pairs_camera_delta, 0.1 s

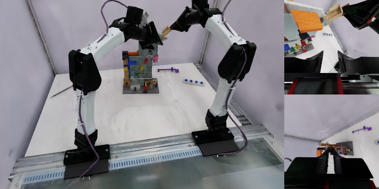R 173 -374 943, -37 -29 88, 70 53 47, 12. L 72 -259 889, 63 -11 77, 74 -20 -64, 52. Camera 727, 0 -77 -63

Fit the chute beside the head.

R: position x=-4 y=+1 z=+2 rotation rx=+0.0 ry=-0.4 rz=+0.2 grip=-12 | L: position x=+0 y=+0 z=+0
